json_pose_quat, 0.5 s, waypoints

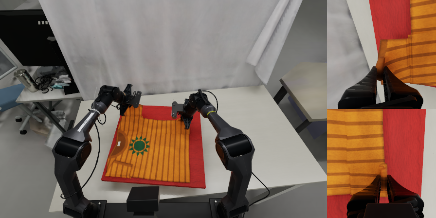R 418 -139 158, 24 22 -95, 97 -8 22, 11. L 486 133 224, 50 -20 -84, -81 26 -53, 12. Camera -100 -50 889, 63 1 -78, -1 -100 -3
{"right": {"position": [0.418, -0.139, 0.158], "rotation": [0.002, 0.717, 0.678, 0.164], "gripper": 0.011}, "left": {"position": [0.486, 0.133, 0.224], "rotation": [0.148, -0.562, 0.779, -0.236], "gripper": 0.012}}

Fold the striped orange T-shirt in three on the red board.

{"right": {"position": [0.440, -0.168, 0.278], "rotation": [0.117, 0.681, 0.669, 0.272], "gripper": 0.000}, "left": {"position": [0.478, 0.148, 0.359], "rotation": [0.286, -0.526, 0.729, -0.331], "gripper": 0.000}}
